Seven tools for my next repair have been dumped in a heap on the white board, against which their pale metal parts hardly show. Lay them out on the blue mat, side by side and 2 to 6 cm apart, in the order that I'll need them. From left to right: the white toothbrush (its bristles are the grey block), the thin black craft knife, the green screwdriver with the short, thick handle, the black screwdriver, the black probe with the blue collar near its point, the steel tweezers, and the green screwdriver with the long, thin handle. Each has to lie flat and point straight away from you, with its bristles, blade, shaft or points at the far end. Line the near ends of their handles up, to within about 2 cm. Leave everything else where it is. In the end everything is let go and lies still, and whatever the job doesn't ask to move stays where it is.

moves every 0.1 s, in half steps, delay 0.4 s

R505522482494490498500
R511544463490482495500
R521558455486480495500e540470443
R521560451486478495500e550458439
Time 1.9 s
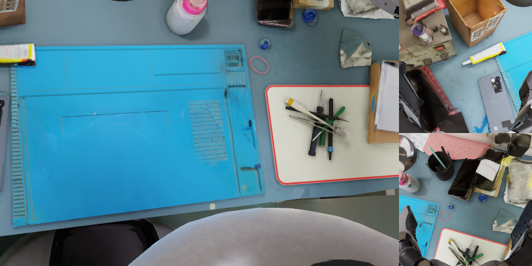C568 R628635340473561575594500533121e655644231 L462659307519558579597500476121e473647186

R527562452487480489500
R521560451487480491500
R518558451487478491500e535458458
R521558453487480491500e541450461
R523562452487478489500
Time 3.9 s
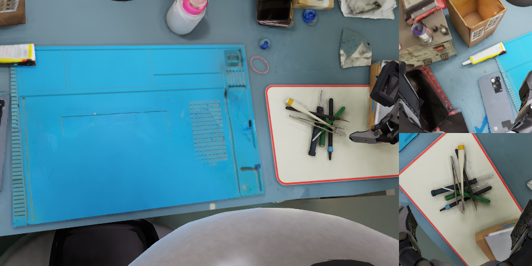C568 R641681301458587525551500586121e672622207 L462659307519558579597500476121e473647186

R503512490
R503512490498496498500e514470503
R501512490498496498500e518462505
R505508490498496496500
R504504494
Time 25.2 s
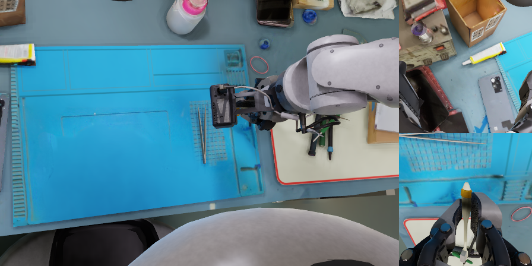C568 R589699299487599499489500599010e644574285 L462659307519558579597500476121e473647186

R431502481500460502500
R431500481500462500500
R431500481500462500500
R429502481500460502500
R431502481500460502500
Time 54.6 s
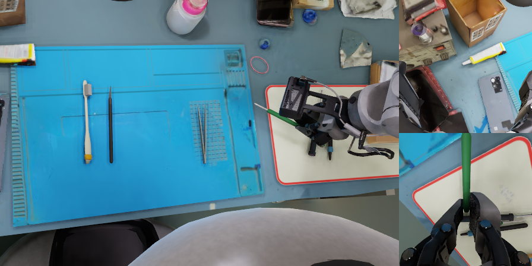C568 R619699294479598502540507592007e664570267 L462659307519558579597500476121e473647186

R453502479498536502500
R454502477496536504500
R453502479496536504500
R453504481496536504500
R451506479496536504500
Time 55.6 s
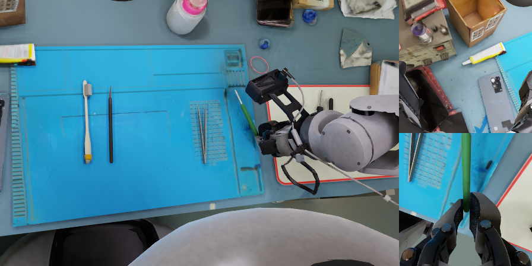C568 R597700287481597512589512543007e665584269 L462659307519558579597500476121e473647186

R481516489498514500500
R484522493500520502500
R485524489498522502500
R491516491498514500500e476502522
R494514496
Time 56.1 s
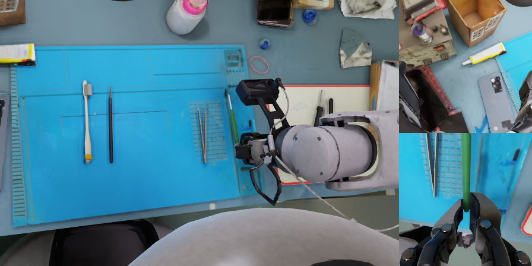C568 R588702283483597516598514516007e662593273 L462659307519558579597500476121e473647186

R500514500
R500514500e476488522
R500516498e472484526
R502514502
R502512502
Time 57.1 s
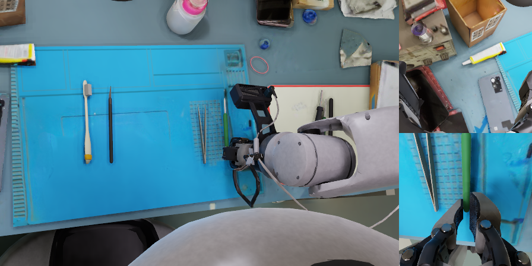C568 R586710282484597517599516504007e655595279 L462659307519558579597500476121e473647186

hold
hold
hold
hold
hold
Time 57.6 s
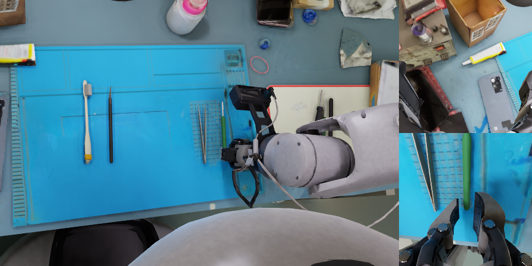C568 R586710282484597517599516504017e652592281 L462659307519558579597500476121e473647186

hold
R502476500
R504452500
R527452510500504496500e511438493
R553462518500506494500e515432487
R565466523502504494500
R567480523502506496500
R571492521500506496500
R575498521500506494500
R551498518502506496500
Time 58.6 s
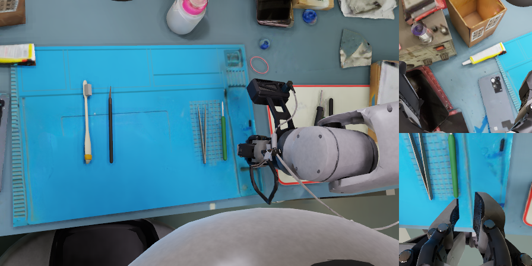C568 R593701283487598516599513503017e655583279 L462659307519558579597500476121e473647186

R549500516500504496500
R561500516498504496500
R575500523500506494500
R551498518502506496500
R549498516502506496500
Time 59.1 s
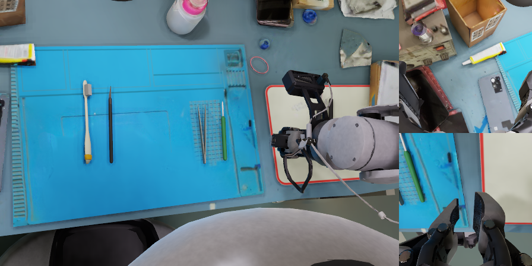C568 R608700287491598517600509499017e662575271 L462659307519558579597500476121e473647186

R561500516500504496500
R575500521500506496500e520490467
R549498516e518496475
R545498515500506496500
R547500513
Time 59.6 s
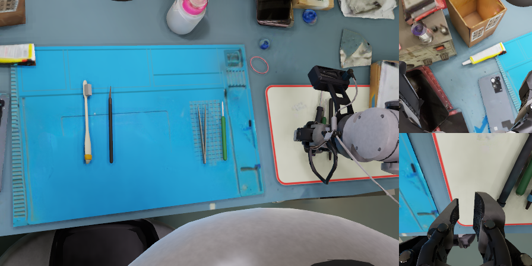C568 R623700290495599517600506496017e665571266 L462659307519558579597500476121e473647186

R551500516500504496500
R541500513
R531500510
R522498508e509502487
R518498505500502498500e509504489
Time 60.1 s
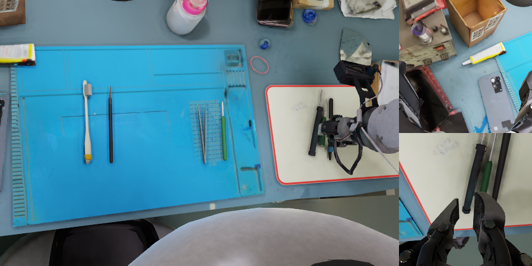C568 R636701294499599516600502493017e668568262 L462659307519558579597500476121e473647186

R516500505
R514500505
R512500505
R512500505500502498500
R514500503
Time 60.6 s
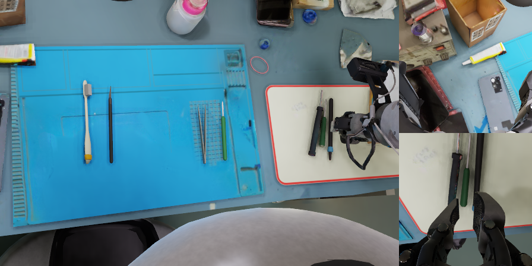C568 R643700296500599516600501492017e669568260 L462659307519558579597500476121e473647186

R512500503
R508500503
hold
hold
hold
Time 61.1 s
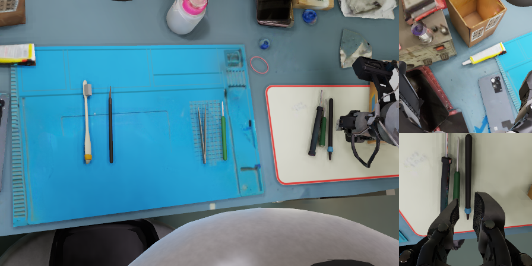C568 R646701296501599516600500491017e669568259 L462659307519558579597500476121e473647186

hold
R498518500
R498536498
R498544494
R498542494
R498532496
R498524498
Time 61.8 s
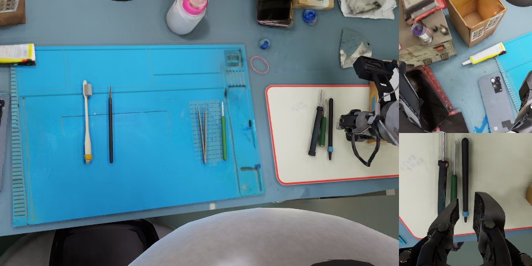C568 R647703297502599516600500491017e669569260 L462659307519558579597500476121e473647186

R498512500500500500495
R496504500500500500495
R496500500500500500492
R498500500500500500494
R498500500500500500495
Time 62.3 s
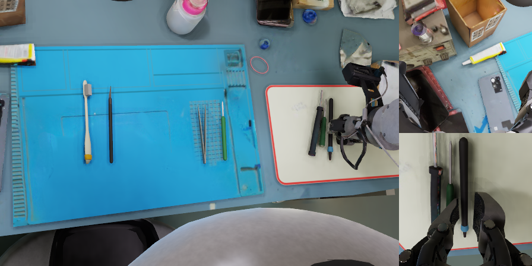C568 R647711296502599516600500491016e669576263 L462659307519558579597500476121e473647186

R498500500500500500495
R498500500500500500495
R498502500500500500495
R500488500500500500505
R500474498
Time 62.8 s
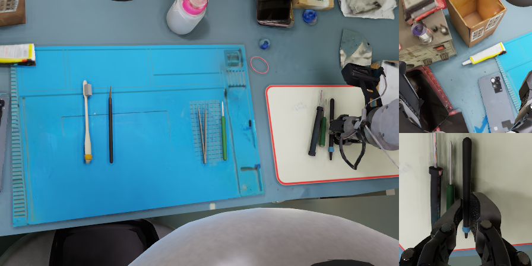C568 R647711297502599516600500490008e669576263 L462659307519558579597500476121e473647186

R502454502
R502442502e513462461
R502448506e513468465
R498462506
R500480504
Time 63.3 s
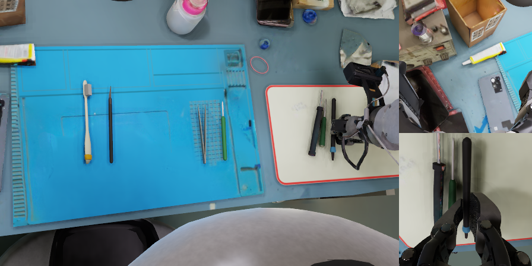C568 R647707296502599515600500491008e669573262 L462659307519558579597500476121e473647186

R502492502
hold
hold
hold
R486500499500484500500
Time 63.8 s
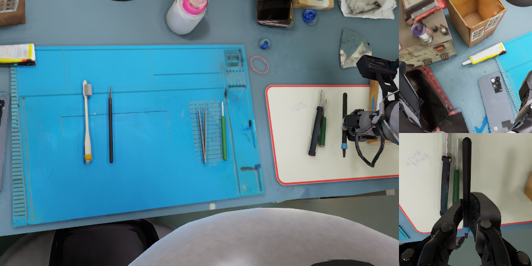C568 R646698297501599516600500491008e670567256 L462659307519558579597500476121e473647186

R472500498500468500500
R462502495500462500500
R462502497500460500500
R462502497500460500500
R462502497498460500500
R462502497498460500500
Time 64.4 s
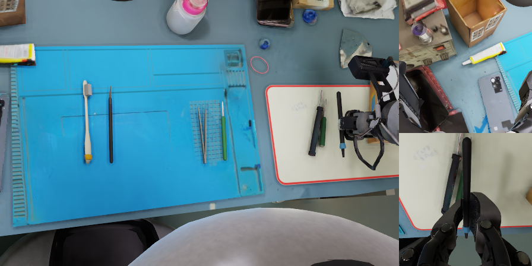C568 R643698297499599517600500505008e668566259 L462659307519558579597500476121e473647186

R462502497500462500500e485500519
R462502497500462500500e487502517
R460502497500462500500
R460502497500460500500
R460502495498460500500
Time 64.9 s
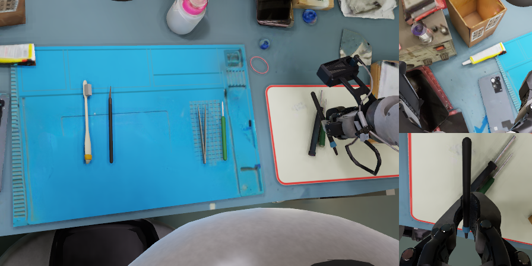C568 R634698296494599515592500540008e662563266 L462659307519558579597500476121e473647186

R462502497498460500500
R462502499500460500500
R462502499500462500500e479502519
R462500497500462500500e481502517
R462500499500462502500
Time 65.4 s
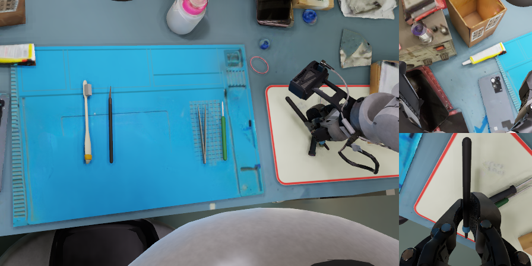C568 R624698296489599512572500570008e657563272 L462659307519558579597500476121e473647186

R462502499500460500500
R462502501500460500500
R460502499500460500500
R462502499500460500500
R462502497500460500500e475504516
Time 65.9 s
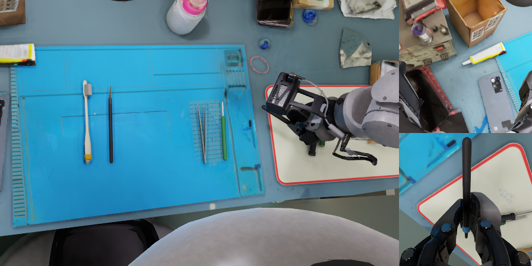C568 R615698295485599507543500590008e650562277 L462659307519558579597500476121e473647186

R462502499500462500500e477506514
R460502499500462502500
R462502501500460502500
R462502499500462500500
R462502499500462500500
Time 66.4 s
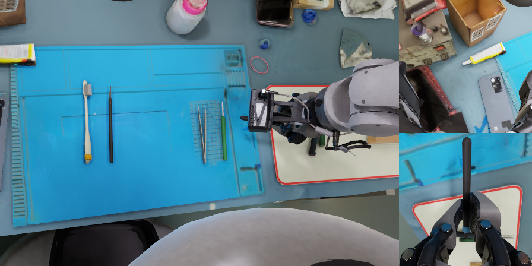C568 R606699295484599502508500600008e642562282 L462659307519558579597500476121e473647186

R460502497500460500500
R462502499500460500500
R460502499500460500500
R460502499500462500500e473508510
R460502499498462500500e475510510
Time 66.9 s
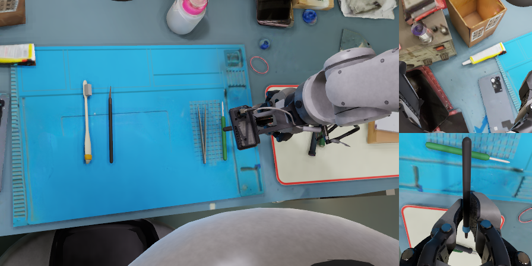C568 R596699295484599496473500596008e633563286 L462659307519558579597500476121e473647186

R460502499500462502500
R460502499500460502500
R460502497498460500500
R460502501500462500500
R460502499500462500500
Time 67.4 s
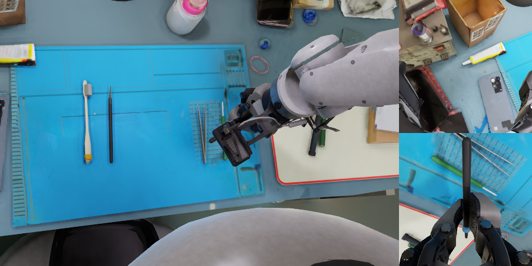C568 R587699294487599490441500581008e625564289 L462659307519558579597500476121e473647186

R462502497500460500500
R460504497500460502500
R460506497500462500500
R462508497500462500500
R460510497500460500500e466520504
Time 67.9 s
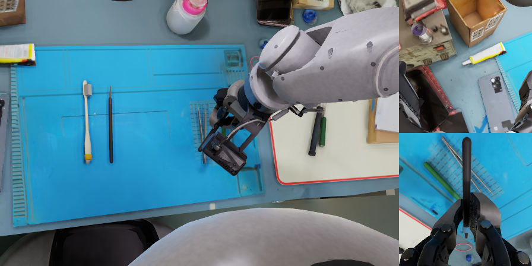C568 R578699294491599486416500555008e614565291 L462659307519558579597500476121e473647186

R464516497500460500500e466524504
R462518497498462502500
R472522498498464500500
R478524498500470500500
R486522497500476500500
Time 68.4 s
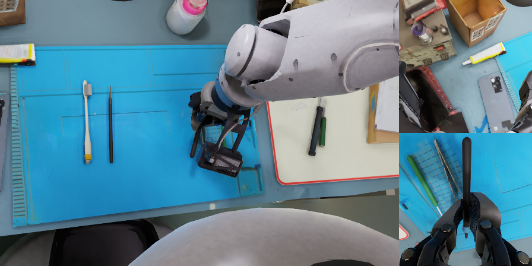C568 R569701294497599484402500522008e605568292 L462659307519558579597500476121e473647186

R494520498500488500500
R498516500
R502516498
R502514500
R500514500
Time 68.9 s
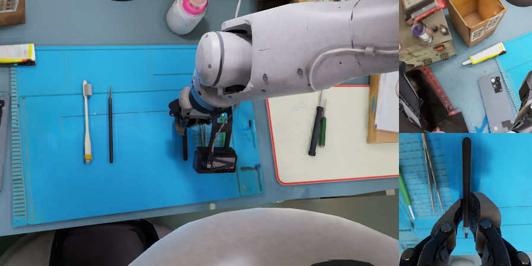C568 R564706294501599483400500494008e596573292 L462659307519558579597500476121e473647186

R500514500
R500510500e508514505
R500506500500500500515
R498502500500502502515
R498500500500500500510
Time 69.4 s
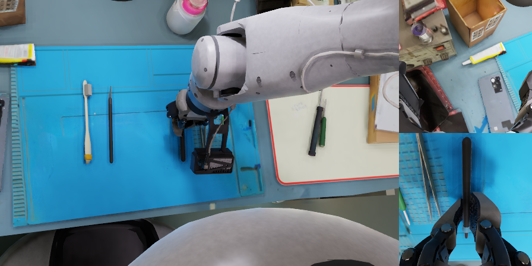C568 R564709294501599483400500494008e596575292 L462659307519558579597500476121e473647186

hold
hold
hold
hold
hold
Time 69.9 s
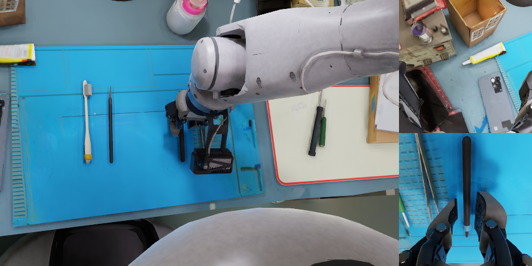C568 R564710294501599483400500494021e597576293 L462659307519558579597500476121e473647186

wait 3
R502478500
R502454498500502500500
R528450502500506500500
R554460504500508502500
R566468503500510500500
R572480503502510498500
R574492501502510500500
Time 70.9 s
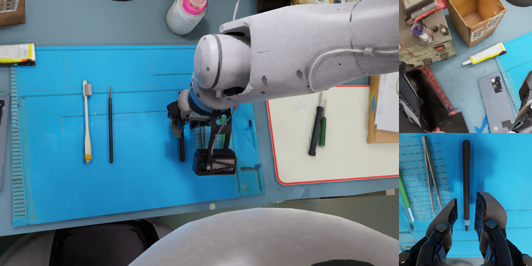C568 R565705293501598482400500495021e598572292 L462659307519558579597500476121e473647186

R578498500500510500500
R552500500500508500500
R552500500500508500500
R564500499500508500500
R580498500500510498500
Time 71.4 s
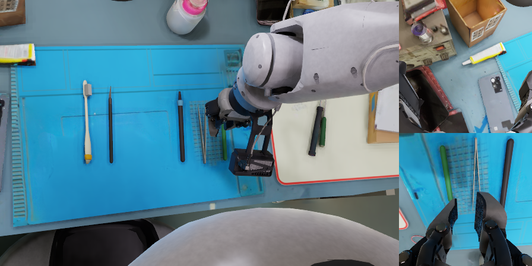C568 R581700293499598482400500502021e609565291 L462659307519558579597500476121e473647186

R550498502500506500500e541496493
R550498500500508500500e543496493
R562500498500510500500
R576500497500510500500
R550498498500506500500
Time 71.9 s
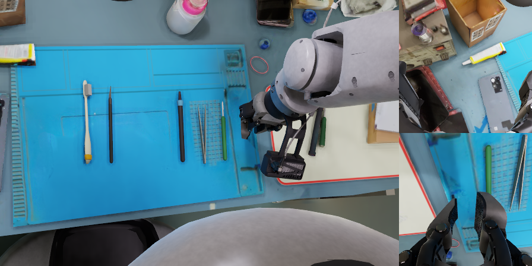C568 R595700292499598482400500508021e618563290 L462659307519558579597500476121e473647186

R550498498500508500500
R562498498500508500500
R578500498500510498500
R550500500502508500500
R546500499502508500500
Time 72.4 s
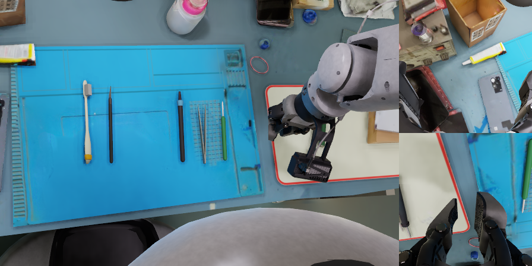C568 R609700292497598482401500513021e627562288 L462659307519558579597500476121e473647186

R548498499500506500500
R552498500500508500500
R542498503502506500500e529500488
R534500500
R522500502500504500500
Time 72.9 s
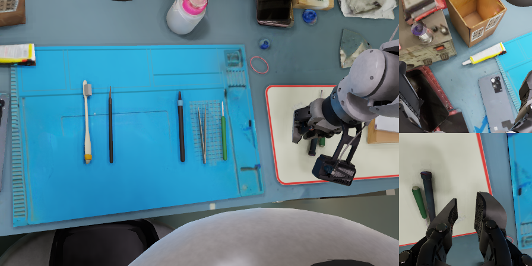C568 R623701291496598482402500519021e634561285 L462659307519558579597500476121e473647186

R520498501
R518498501500504500500
R518498501
R514498501
R514498501
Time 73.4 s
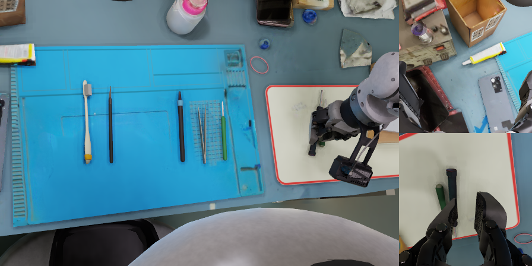C568 R631701290496598482403500522021e639561283 L462659307519558579597500476121e473647186

R514500501502502500500
R514500503
R510498503
R506498502
hold
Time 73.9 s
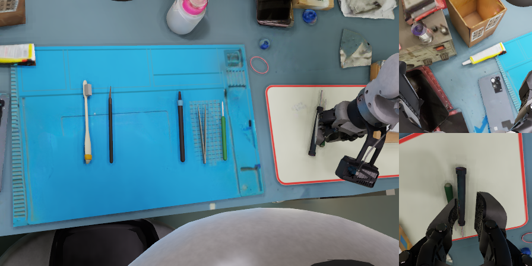C568 R634701290496598482403500524021e641561283 L462659307519558579597500476121e473647186

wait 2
R504516500
R504534500
R500542496
R498540496
R496532498
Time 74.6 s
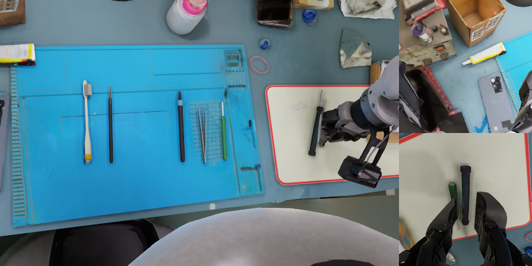C568 R636701291496598483403500524021e641562283 L462659307519558579597500476121e473647186

R496524498
R498514498500502500495
R498506498500502500495
R498502500500500500490
R498500500500500500492
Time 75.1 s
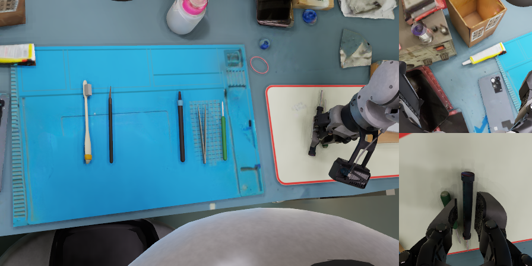C568 R636710290496598483403500524021e641569285 L462659307519558579597500476121e473647186

R498500500500500500493
R498500500500500500495
R498500500500500500495
R500488498500500500505
R500474498
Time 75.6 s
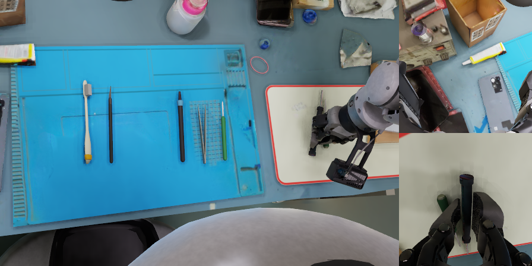C568 R636711290496598483403500525014e642570285 L462659307519558579597500476121e473647186

R502454502
R502440504
R502448504
R504462504
R504480502
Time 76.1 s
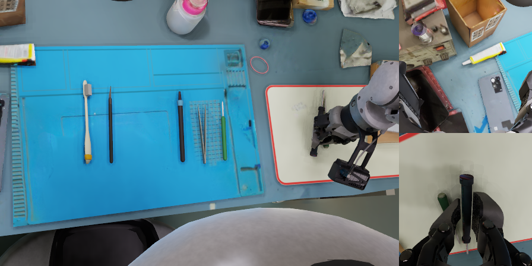C568 R636707290495598483403500525014e642567284 L462659307519558579597500476121e473647186

R504492502
hold
hold
hold
hold
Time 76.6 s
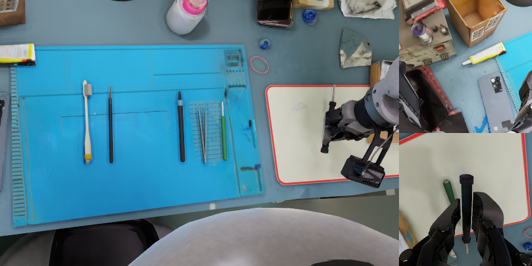C568 R636698290495598483403500525014e641559281 L462659307519558579597500476121e473647186

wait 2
R474500498500498500500
R448500496500494500500
R426502497500492502500
R422504494498492502500
R420504494498490502500
R450502496500494502500
R452502495500494502500
R438504494500494500500
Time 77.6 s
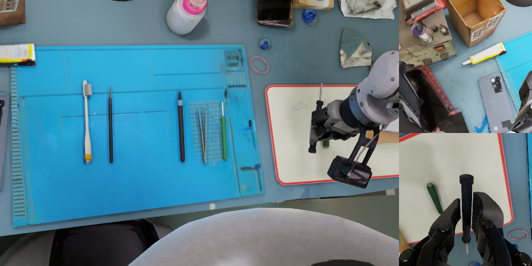C568 R626698290497598483402500522014e638559283 L462659307519558579597500476121e473647186

R420504492500492500500
R448502494500494502500
R450502494500494502500e485510509
R436502493500494500500
R418502492500492502500
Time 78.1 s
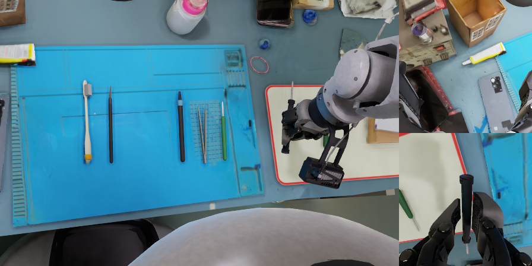C568 R611698289498598483401501517014e631560286 L462659307519558579597500476121e473647186

R448504494500494502500
R450504496500494502500
R438504496500494500500
R420502494500490502500
R450502496500494502500
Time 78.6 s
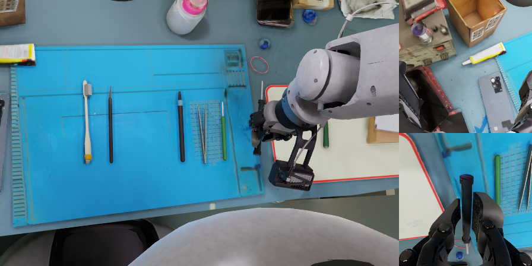C568 R597699288498598483401500512014e624562289 L462659307519558579597500476121e473647186

R450502496500494502500
R436504495500494500500
R418504494500492502500
R450502496500494502500
R450504496500494500500
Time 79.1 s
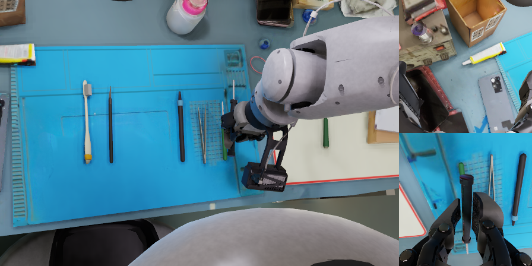C568 R584699287499598482400500507014e616564291 L462659307519558579597500476121e473647186

R436506495500494500500
R418506492500492502500e460528505
R450506494e478520504
R458516495500496504500
R460524495500496502500
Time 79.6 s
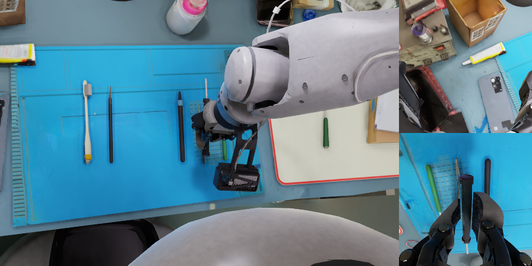C568 R570699286501598482400501502014e607567292 L462659307519558579597500476121e473647186

R458526493500494502500
R464522495
R472518496
R478512494498498500500
R488512495
